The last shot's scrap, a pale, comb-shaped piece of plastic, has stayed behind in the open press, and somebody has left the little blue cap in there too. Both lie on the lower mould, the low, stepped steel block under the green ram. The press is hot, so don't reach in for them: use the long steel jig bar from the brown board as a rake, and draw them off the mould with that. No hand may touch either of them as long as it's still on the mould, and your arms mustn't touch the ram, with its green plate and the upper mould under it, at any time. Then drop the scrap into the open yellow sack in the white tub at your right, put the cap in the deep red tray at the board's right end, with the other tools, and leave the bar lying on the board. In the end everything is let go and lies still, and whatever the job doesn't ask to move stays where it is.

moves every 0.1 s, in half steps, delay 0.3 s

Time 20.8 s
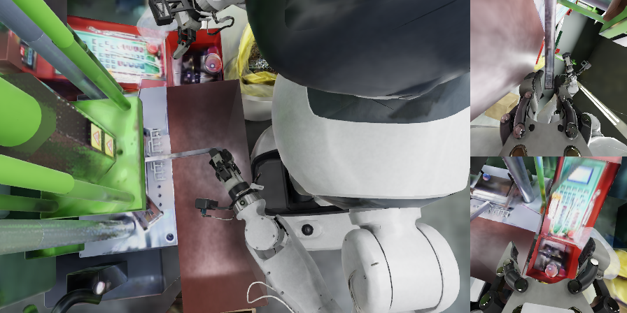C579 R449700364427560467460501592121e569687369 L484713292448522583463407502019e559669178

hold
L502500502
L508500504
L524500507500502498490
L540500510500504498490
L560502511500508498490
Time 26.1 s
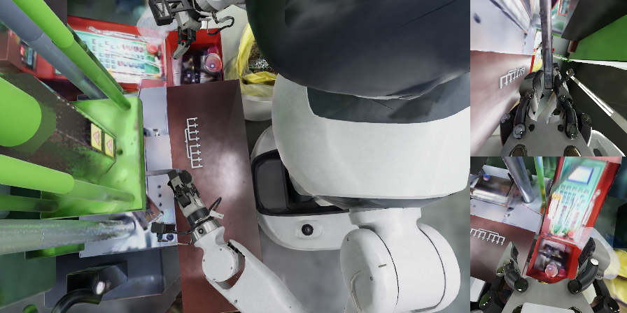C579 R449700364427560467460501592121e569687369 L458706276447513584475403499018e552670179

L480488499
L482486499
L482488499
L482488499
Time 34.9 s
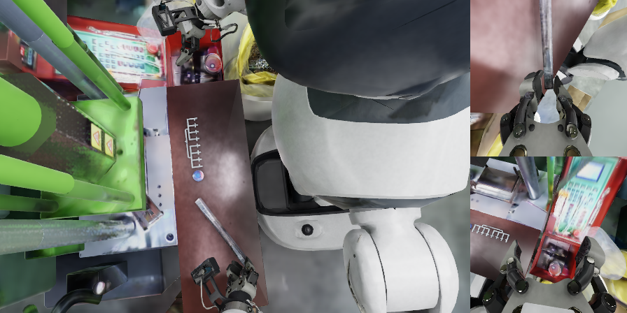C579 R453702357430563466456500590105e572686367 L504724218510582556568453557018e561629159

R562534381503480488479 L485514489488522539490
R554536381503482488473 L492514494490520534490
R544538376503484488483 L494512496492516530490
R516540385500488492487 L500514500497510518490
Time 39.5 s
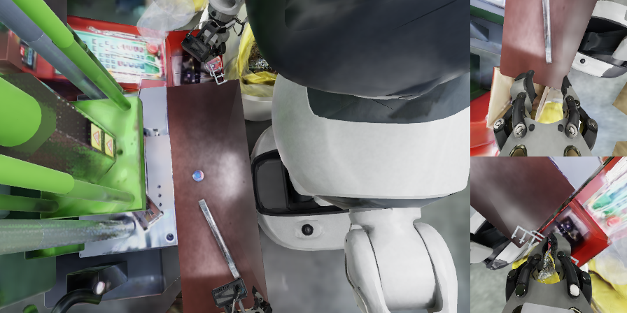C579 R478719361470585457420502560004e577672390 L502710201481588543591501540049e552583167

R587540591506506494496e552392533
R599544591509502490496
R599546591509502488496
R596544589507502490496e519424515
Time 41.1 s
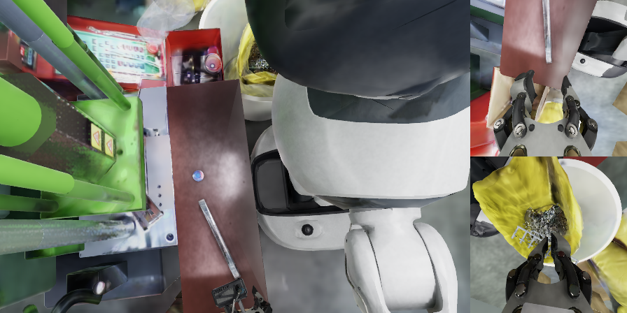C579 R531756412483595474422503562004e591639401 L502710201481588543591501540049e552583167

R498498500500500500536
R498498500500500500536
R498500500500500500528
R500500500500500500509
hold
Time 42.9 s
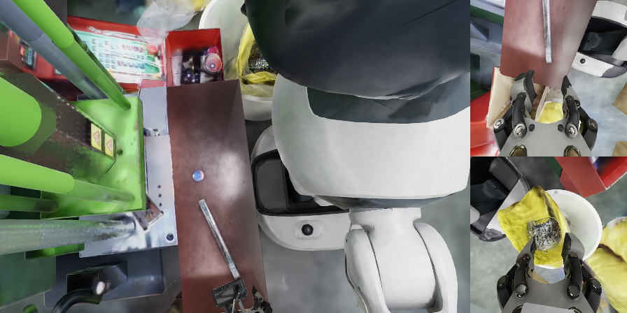C579 R516736402479592468420503560053e591633402 L502710201481588543591501540049e552583167

R433466402496492504500
R435476395496492504500
R438482389496490504500e447546527
R438482387496490504500e437554527
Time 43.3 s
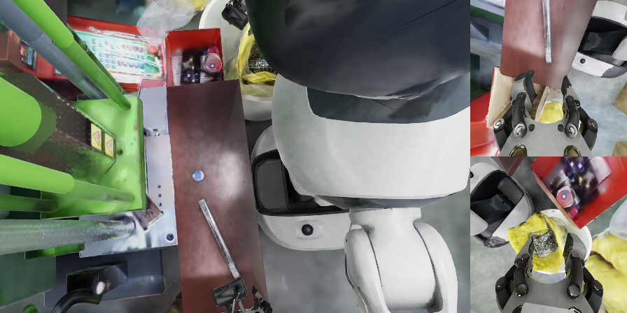C579 R502725387478591464419503559059e587633405 L502710201481588543591501540049e552583167

R436478385496492506500
R444480381496492504500
R458484378496492502500
R466488378498492502500
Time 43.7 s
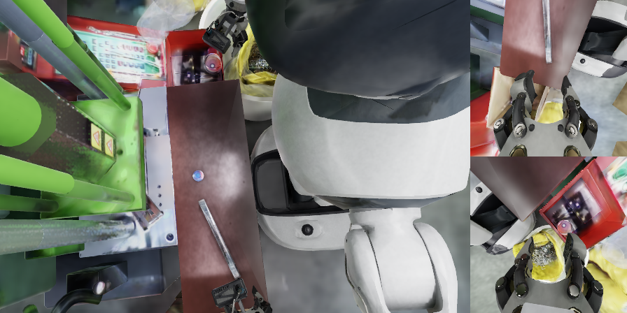C579 R489721366477589461417503556059e575638412 L502710201481588543591501540049e552583167

R478492375500492502500
R486492375502492500500
R496496382506490500500
R496504376508492500500e239406392
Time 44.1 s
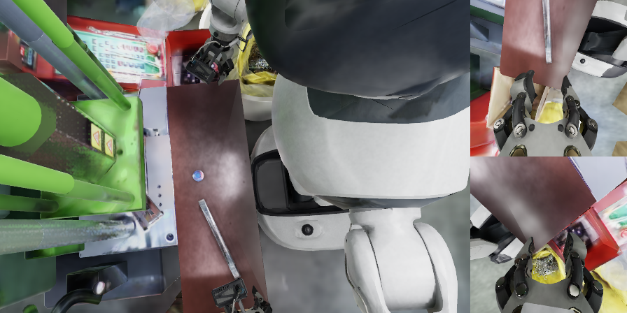C579 R480718342476588458417504556059e549637418 L502710201481588543591501540049e552583167

R508506352506490500500e281470368
R516506347502488498500
R511506358500492498500
R503504366
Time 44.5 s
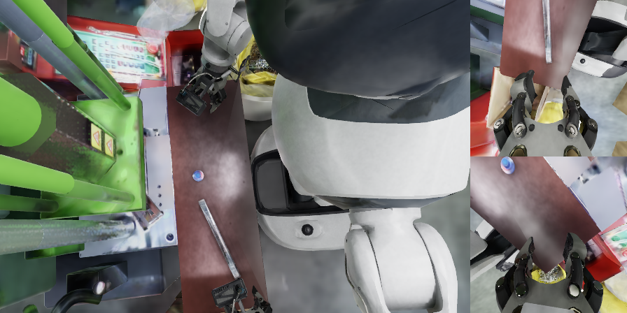C579 R476717320474588459418502557059e505618410 L502710201481588543591501540049e552583167

R498516380
R493528394498498500500e444520383
R492530429e463504408
R492524458
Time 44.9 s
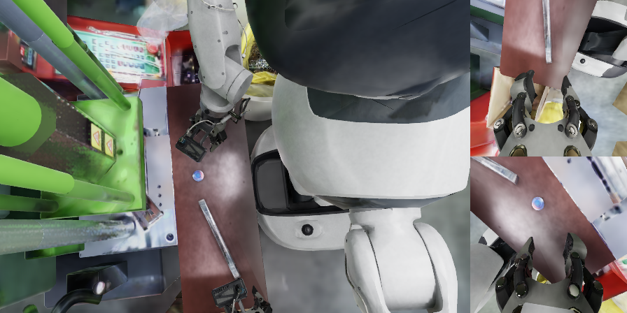C579 R477718293476588459416502555059e480622386 L502710201481588543591501540049e552583167

R495516484
R500506494
hold
hold
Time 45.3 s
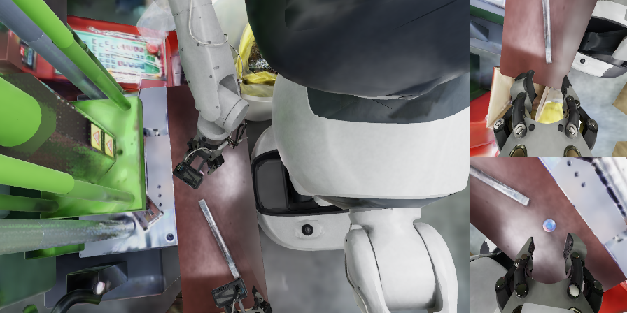C579 R475722280476588459416503555059e474625371 L502710201481588543591501540049e552583167

hold
R494514494
R491528489
R489542483500500500490e490506459
R489548481502500500490e489504449
R489538487504498500490
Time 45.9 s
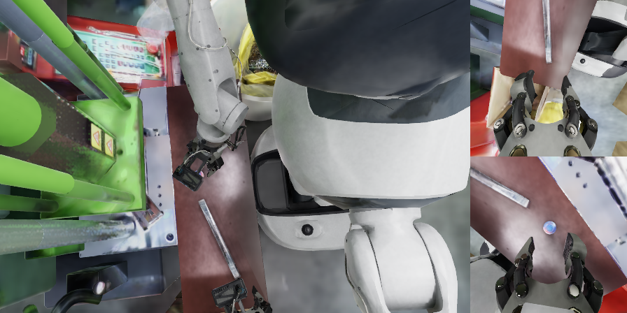C579 R474724279476588459416503555059e473626369 L502710201481588543591501540049e552583167

R492524492502498500495
R498514498500500500460
R502506500500500500460e497490486
R502504502500500500466e497488488
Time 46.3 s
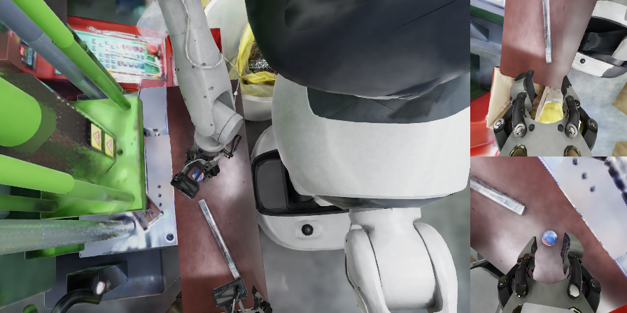C579 R472731276476588459416503554047e472628362 L502710201481588543591501540049e552583167

R500502504502498500472
R500502504502500500472
R500502504502500500472
hold
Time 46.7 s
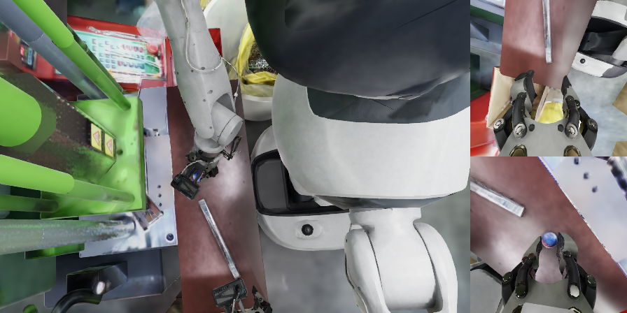C579 R472732275476588459416503554028e471627360 L502710201481588543591501540049e552583167

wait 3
R502488506
R503476512
R500454538
R497442562e513422551
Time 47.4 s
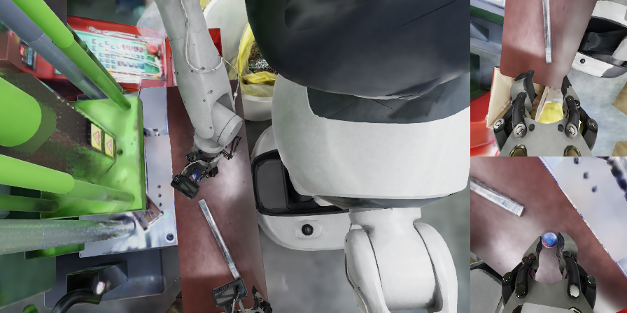C579 R472732276476588459416503554028e471626360 L502710201481588543591501540049e552583167

R491460596e522422569
R486482615
R487498630
R487498626
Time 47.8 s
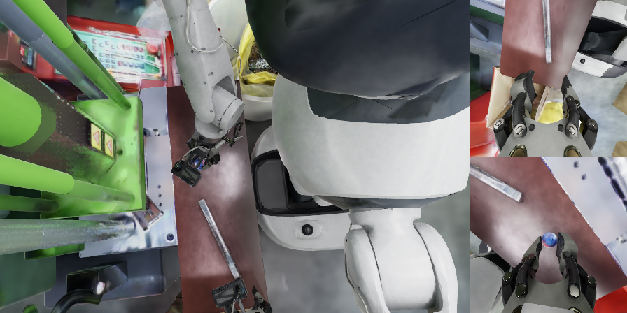C579 R474725285478589459416503554028e473617368 L502710201481588543591501540049e552583167

R487498626500504500490
R487498626
R482498623e575478590
R478498619502504500490e580484584
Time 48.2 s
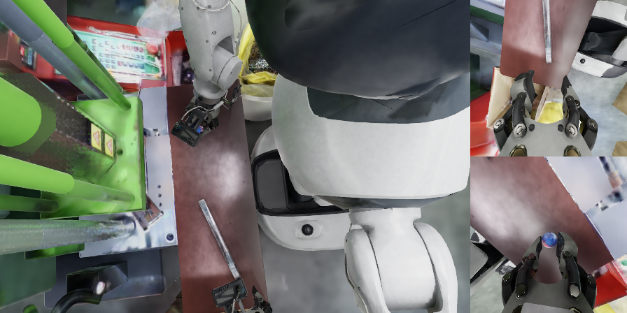C579 R473725307478589459415503553028e480609382 L502710201481588543591501540049e552583167

R468500615502506500490
R460498610500506502490
R454500606502506504490
R451502602504506502490
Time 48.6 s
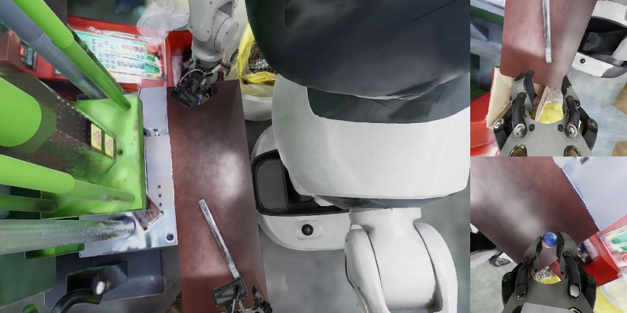C579 R471726332479589460415504553028e494603399 L502710201481588543591501540049e552583167

R449506595e535508526
R447512593502504502490e529520528
R458542568500506502490
R470570542
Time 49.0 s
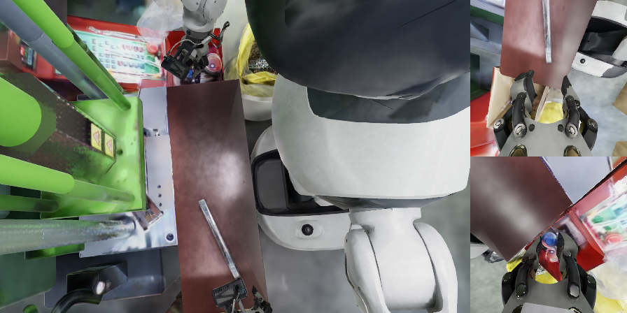C579 R464727355479590462417504555028e502601405 L502710201481588543591501540049e552583167

R491584516
R500582504
R502570498
R502560496e479550489
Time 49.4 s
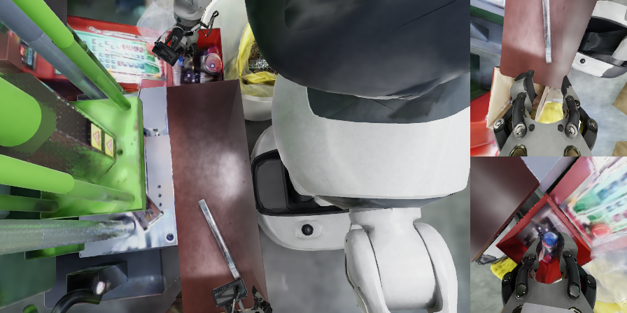C579 R456736368477590463418503558028e503609408 L502710201481588543591501540049e552583167

R500548496e484540491
R500538496
R498528496
R498522496
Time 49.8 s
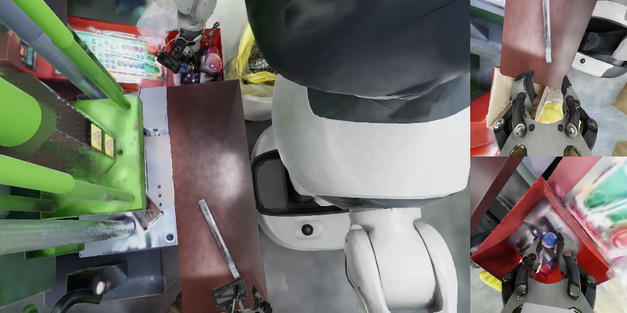C579 R456749368478590464418503558028e497618406 L502710201481588543591501540049e552583167

R496512496
R496504496
R494498494
R494498496
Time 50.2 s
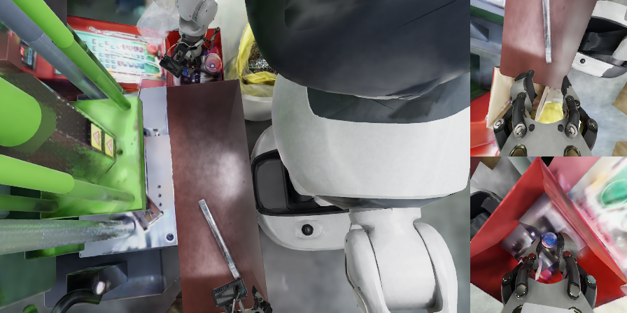C579 R457755368478591464418503558028e495623404 L502710201481588543591501540049e552583167

R494498496
R496498496
hold
hold
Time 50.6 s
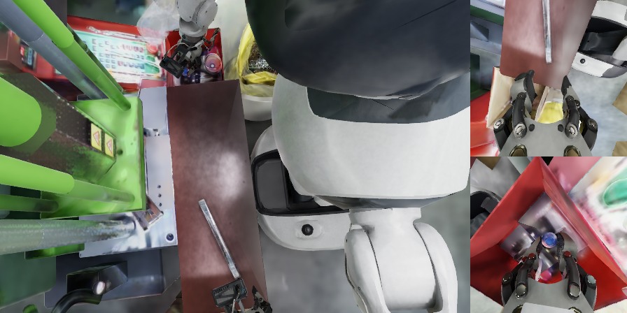C579 R456756368478590464418503558028e495624404 L502710201481588543591501540049e552583167

hold
hold
R500500500502500500515
R500500500502500500515
R500498498500500500513
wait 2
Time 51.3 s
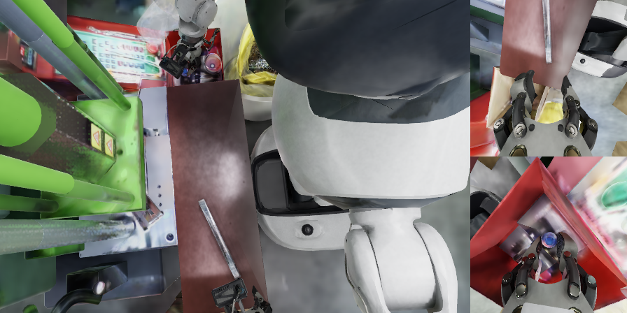C579 R456756368478591464418503557034e494624404 L502710201481588543591501540049e552583167

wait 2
R502484502
R502468502
R500434504
R502408506
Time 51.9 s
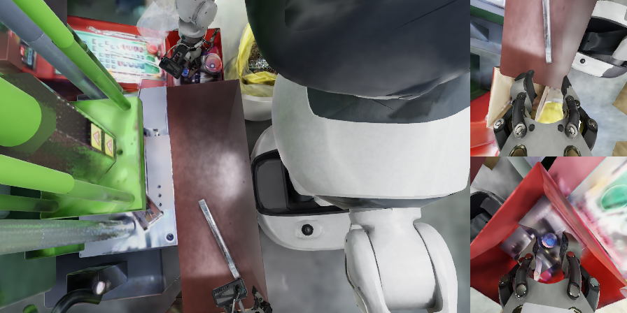C579 R456755367478591464418503557042e495623404 L502710201481588543591501540049e552583167

R499386512
R501380516
R505378526498502504506e595428529
R506380532498502504506e580414508
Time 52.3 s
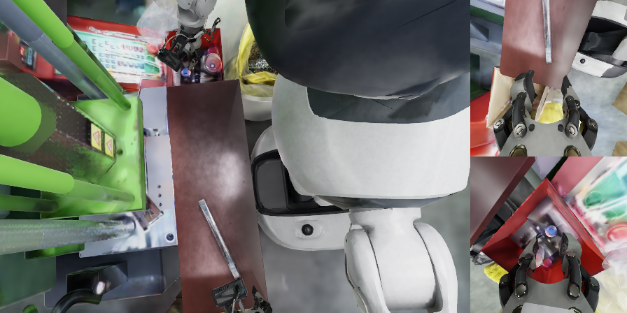C579 R458742369479591465418504557042e503613409 L502710201481588543591501540049e552583167

R501412524498502506505
R497440522
R501474512
R500490506
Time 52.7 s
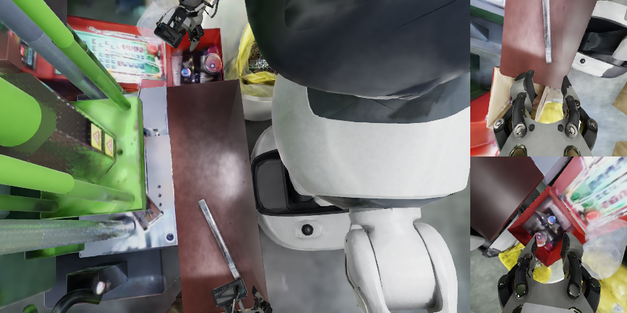C579 R461722373480591463418505557047e517600413 L502710201481588543591501540049e552583167

hold
hold
hold
hold
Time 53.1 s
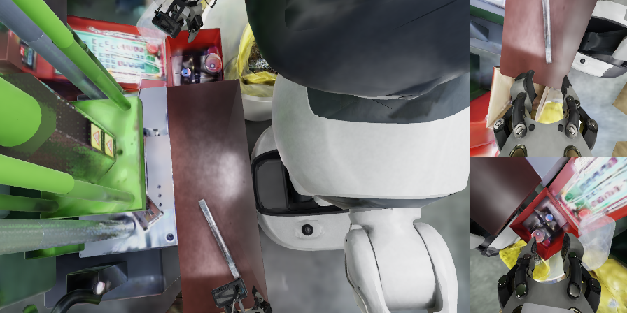C579 R461714376477590464418503557049e520593411 L502710201481588543591501540049e552583167

hold
hold
hold
hold
